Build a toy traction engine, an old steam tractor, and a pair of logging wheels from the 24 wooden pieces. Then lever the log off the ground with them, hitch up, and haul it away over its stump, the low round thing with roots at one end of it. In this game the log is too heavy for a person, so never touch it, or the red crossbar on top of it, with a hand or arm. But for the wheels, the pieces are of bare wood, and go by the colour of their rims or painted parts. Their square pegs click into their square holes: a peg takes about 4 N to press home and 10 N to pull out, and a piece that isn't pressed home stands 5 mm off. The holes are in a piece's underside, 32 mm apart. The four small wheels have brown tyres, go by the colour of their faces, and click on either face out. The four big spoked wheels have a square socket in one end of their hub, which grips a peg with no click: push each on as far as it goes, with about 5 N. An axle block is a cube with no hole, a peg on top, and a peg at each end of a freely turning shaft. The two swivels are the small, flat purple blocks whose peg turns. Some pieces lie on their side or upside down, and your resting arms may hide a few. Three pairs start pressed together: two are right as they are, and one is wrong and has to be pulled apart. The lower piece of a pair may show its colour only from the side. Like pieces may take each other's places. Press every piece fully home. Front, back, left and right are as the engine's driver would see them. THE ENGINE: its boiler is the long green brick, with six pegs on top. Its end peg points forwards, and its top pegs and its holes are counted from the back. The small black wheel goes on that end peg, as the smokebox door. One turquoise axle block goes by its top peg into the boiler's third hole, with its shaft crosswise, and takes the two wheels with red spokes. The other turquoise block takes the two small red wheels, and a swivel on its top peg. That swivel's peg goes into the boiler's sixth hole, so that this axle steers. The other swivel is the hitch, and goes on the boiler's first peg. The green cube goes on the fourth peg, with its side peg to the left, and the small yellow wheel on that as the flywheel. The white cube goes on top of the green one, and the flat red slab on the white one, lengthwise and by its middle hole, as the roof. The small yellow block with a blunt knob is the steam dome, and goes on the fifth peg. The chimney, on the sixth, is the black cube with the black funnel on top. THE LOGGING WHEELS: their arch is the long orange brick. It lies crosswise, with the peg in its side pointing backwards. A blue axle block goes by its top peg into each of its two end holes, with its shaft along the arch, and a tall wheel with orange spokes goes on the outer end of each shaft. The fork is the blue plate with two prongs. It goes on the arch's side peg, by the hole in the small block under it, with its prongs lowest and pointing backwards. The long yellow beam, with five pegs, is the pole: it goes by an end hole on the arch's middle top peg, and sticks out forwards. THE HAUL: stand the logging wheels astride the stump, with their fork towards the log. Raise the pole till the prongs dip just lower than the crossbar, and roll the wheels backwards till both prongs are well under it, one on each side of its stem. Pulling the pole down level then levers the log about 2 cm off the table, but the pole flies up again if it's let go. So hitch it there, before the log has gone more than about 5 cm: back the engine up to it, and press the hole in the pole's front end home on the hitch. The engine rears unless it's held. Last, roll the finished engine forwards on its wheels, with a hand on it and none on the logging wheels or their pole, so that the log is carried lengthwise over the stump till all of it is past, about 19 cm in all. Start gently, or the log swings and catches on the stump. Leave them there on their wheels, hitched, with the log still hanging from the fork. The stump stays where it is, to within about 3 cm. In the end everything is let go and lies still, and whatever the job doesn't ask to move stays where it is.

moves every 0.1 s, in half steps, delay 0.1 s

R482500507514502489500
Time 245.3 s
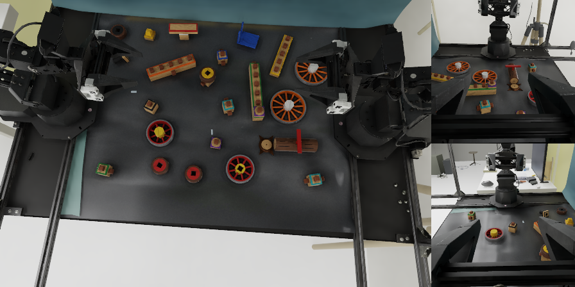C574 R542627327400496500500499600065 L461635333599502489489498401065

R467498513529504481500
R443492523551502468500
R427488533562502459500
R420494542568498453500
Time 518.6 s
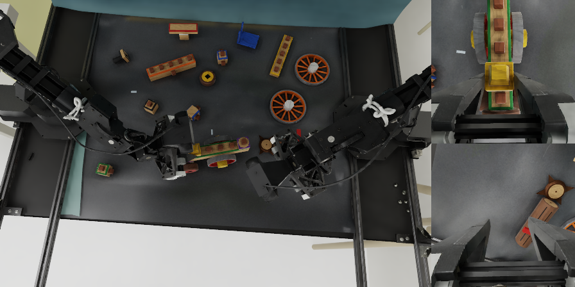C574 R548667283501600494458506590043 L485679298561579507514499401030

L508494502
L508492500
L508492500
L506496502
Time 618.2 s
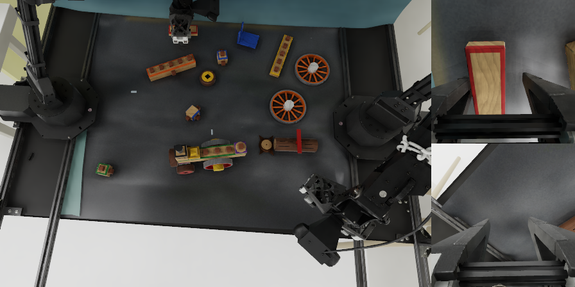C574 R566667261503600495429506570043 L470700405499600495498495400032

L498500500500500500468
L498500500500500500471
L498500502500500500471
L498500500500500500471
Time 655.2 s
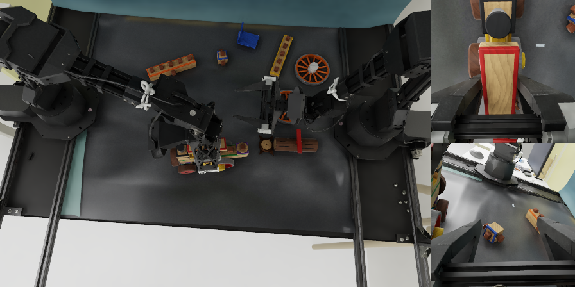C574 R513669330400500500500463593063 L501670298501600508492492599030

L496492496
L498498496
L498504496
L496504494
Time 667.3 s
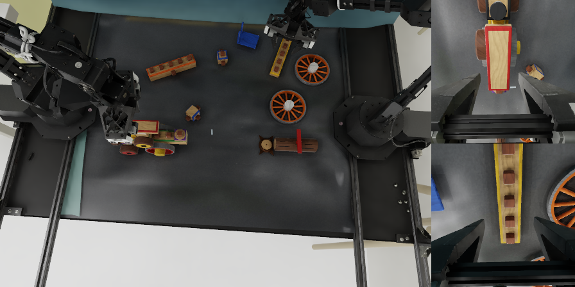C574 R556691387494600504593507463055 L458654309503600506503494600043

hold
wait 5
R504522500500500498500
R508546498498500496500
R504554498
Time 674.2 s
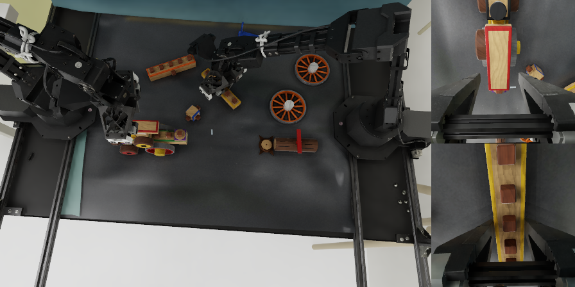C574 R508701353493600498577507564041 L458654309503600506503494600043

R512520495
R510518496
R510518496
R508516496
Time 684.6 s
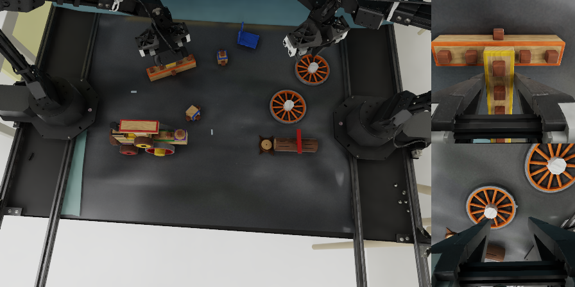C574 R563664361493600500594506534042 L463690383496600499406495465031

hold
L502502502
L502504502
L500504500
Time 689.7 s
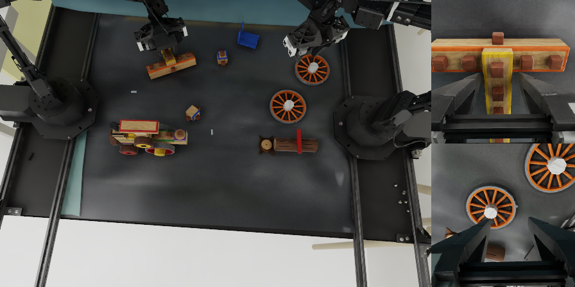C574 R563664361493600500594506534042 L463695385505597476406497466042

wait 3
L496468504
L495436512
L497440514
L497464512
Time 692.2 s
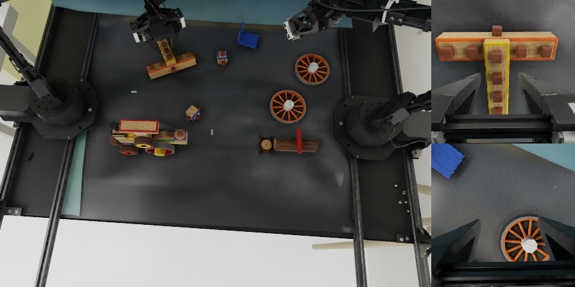C574 R565672397482587546592497540065 L462687387505597476406496466042

R500530592557450514500
R478542547541432516500
R468540505533426521500
R467530481533428527500
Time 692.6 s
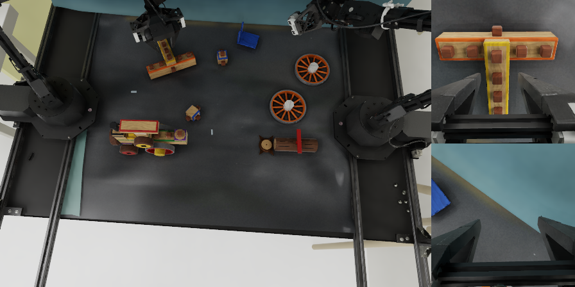C574 R563677410455566560573489567065 L462687387505597476406496466042

R461534438515428531500
R456536404498428534500
R436548417485436529500
R420552449483446525500
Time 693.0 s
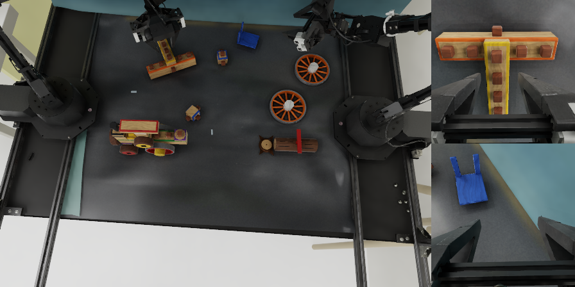C574 R555682399423551537541495591065 L462687387505597476406496466042

R416554492487468517500
R413552518490484508500
R423544517494494502500
R436536511
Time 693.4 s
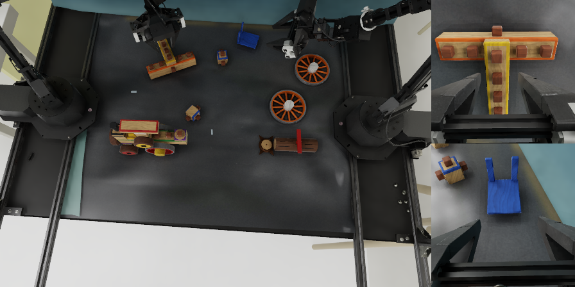C574 R541691400415548523528503596065 L462687387505597476406496466042

R464522504
R484510501
R494502500
hold
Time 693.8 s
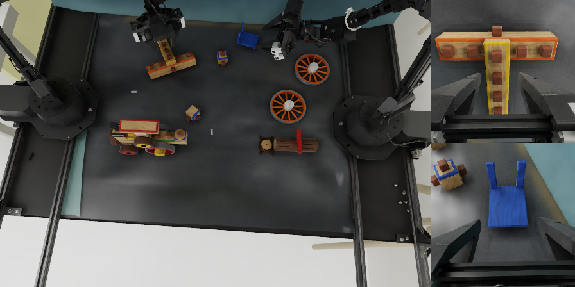C574 R537694400415548523528504596065 L462687387505597476406496466042

R498500496
R498500496
R498500496
R498500496
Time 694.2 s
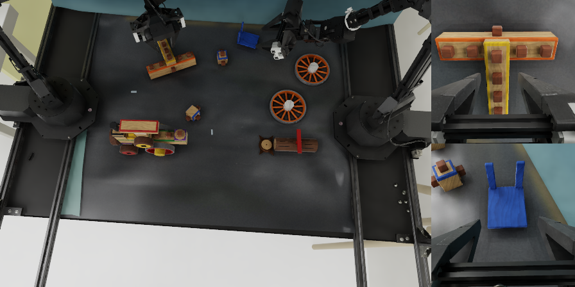C574 R537694400415548523528504596065 L462687387505597476406496466042

hold
hold
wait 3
R482516505498498498500
R463532514
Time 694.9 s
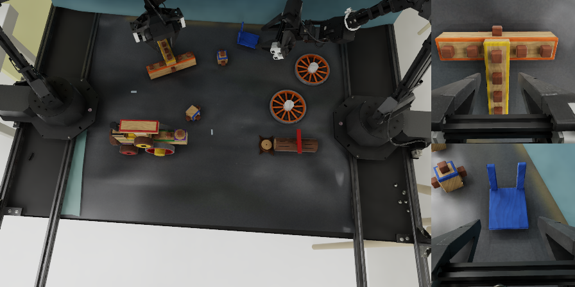C574 R536695400415549522528504596065 L462687387505597476406496466042

R449536520
R445530522
R455520522
R465514520
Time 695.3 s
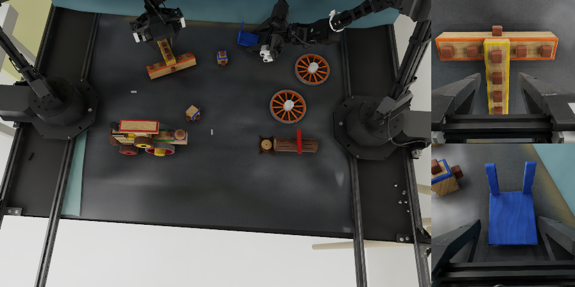C574 R528701402416549521527505596065 L462687387505597476406496466042

R481506517
R491498512
R496498508
R496498506
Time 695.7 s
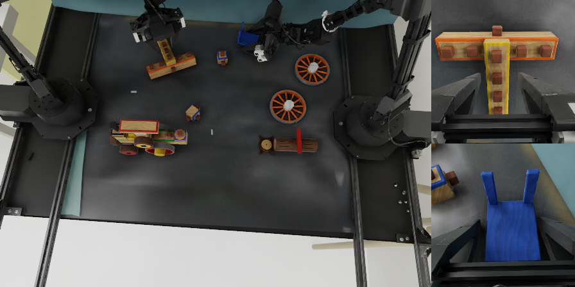C574 R525702403415549521527505596065 L462687387505597476406496466042

R498500508500500500460
R498498506500500500460
R500498504500500500460
R502500504500502500460
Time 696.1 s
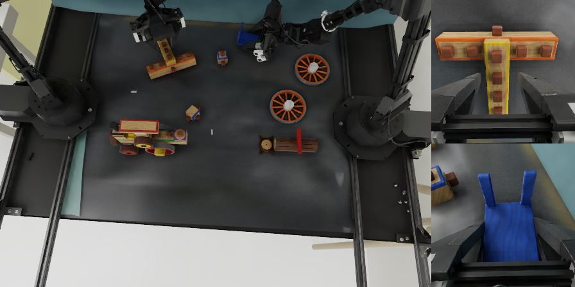C574 R525702403415549521526505596049 L462687387505597476406496466042

R502498504500502500460
R500498504500500500460
hold
hold
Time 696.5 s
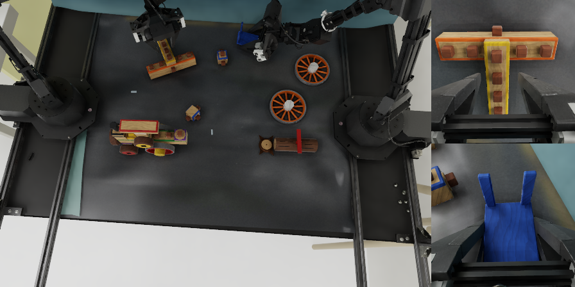C574 R525702404415549521526505596049 L462687387505597476406496466042

R502496502
R500494500
R500470494
R498444492502498502490
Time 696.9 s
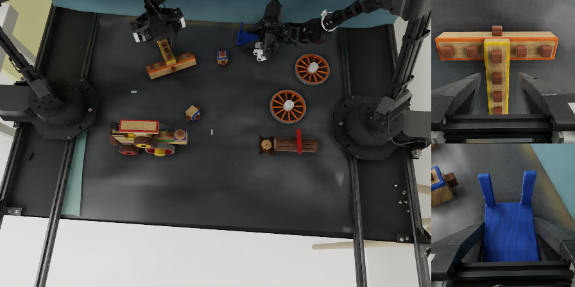C574 R525702404416550520527506596049 L462687387505597476406496466042

R490426452504484502490
R484426413504472502490
R482442373504458502490
R481458349504450502490
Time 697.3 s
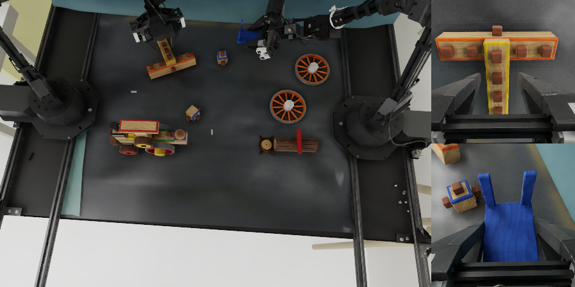C574 R523691393413549510514504599049 L462687387505597476406496466042

R493474340500448502490
R501482340500448502490
R510508363498456500490
R513530383498464500490
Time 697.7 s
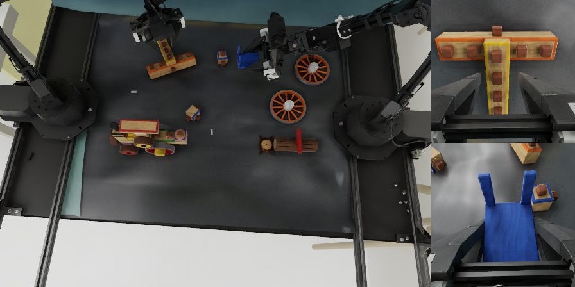C574 R523689367414549485485504599049 L462687387505597476406496466042

R513548429498478500490
R510558464496490500490
R507542484
R506520490
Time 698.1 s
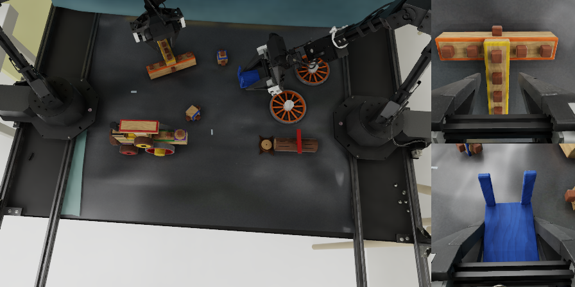C574 R524696359415548477475503597049 L462687387505597476406496466042

R506510490
R504506490
R506506490
R506506490
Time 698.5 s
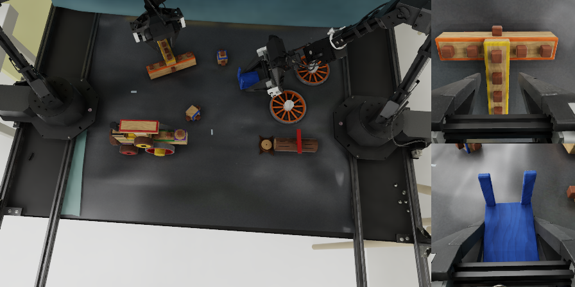C574 R524696359415548477476504597049 L462687387505597476406496466042

R504504492
R502502496
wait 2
R506510500496502506490
R512520501495502514490
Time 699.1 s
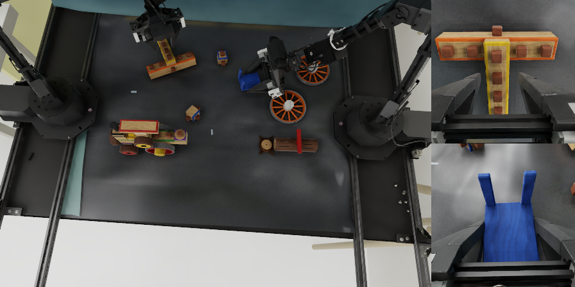C574 R525697358415547476475504597049 L462687387505597476406496466042

R510522506495502512490
R508520510496504506490
R502510506
R498500502
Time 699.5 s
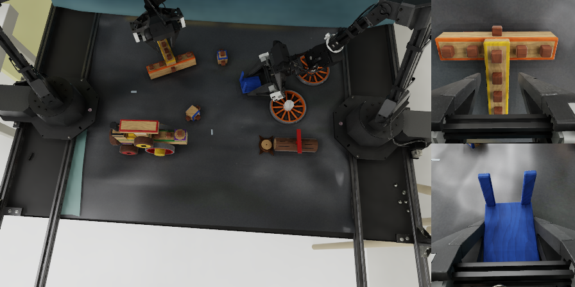C574 R526701358413542475475506597049 L462687387505597476406496466042

R498498502502500500515
R498498504502500500515
R498498504502500500513
R498498504
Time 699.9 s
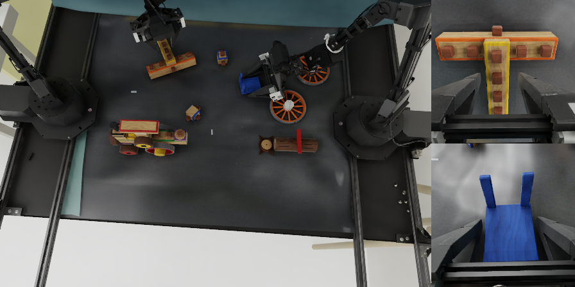C574 R526701358413542476476506597063 L462687387505597476406496466042

hold
R498496502
hold
R498496502
R498496502
R519484511
R541472516
R563462523500502502500
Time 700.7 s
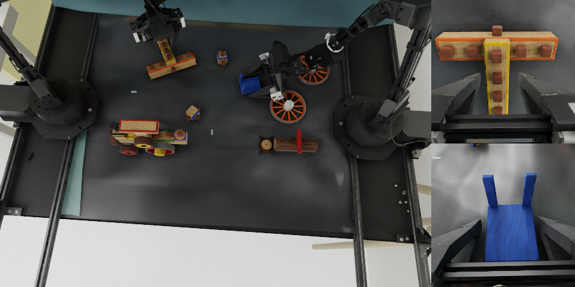C574 R528699359413542475474504596063 L462687387505597476406496466042

R575462519
R571450527504500494500
R564436537509498486500
R535414563523502479500
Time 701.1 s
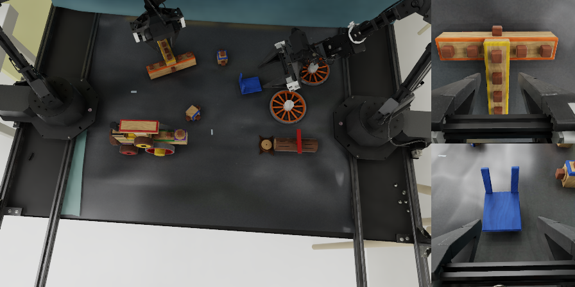C574 R540690364414545476474503597063 L462687387505597476406496466042

R506398588535506474500
R484382595541514482500
R476374591546520492500
R459368574549524512500
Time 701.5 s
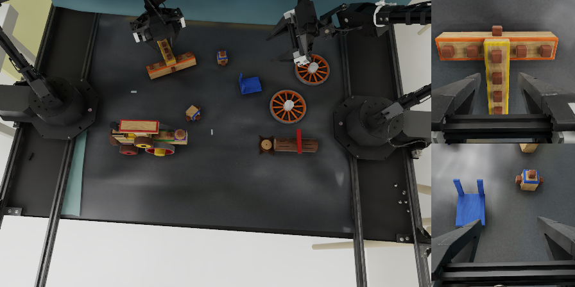C574 R540671379419558493481485597063 L462687387505597476406496466042

R445366564553526526500
R446404548543528532500
R456440542536530534500
R484504539523534517500
